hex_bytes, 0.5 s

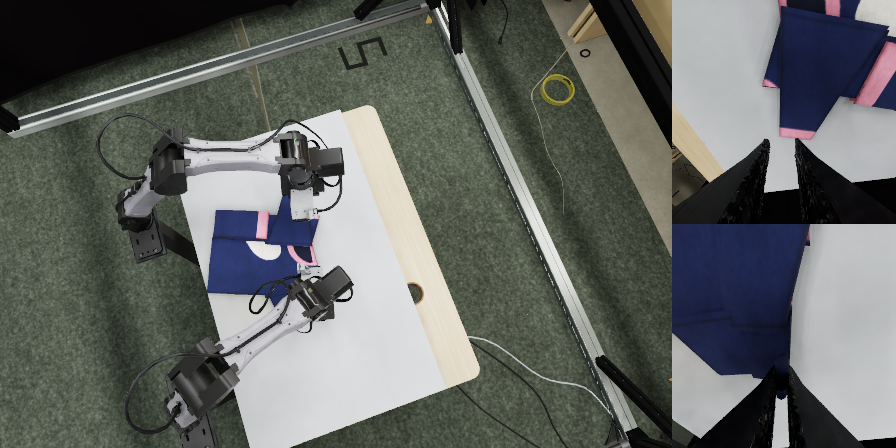R -52 1183 74, 0 100 -1, 100 0 8, 12. L -76 1134 367, 2 100 0, -99 2 -10, 29. Camera 1218, 0 97 24, 100 0 0

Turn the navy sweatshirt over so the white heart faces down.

800800800800800800FFF80080980B7FE8037F5AE9
